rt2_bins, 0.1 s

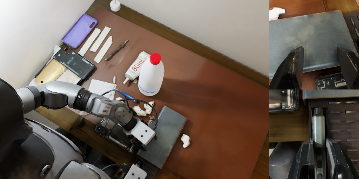R 41 -222 31, 53 0 -85, -8 -100 -5, 17. L 157 -227 36, -18 -76 -63, -97 24 -1, 46. Camera 88 -199 755, 29 14 -95, 45 -89 1

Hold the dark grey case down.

0 128 128 128 128 128 128 255 128 128 128 128 128 128 108
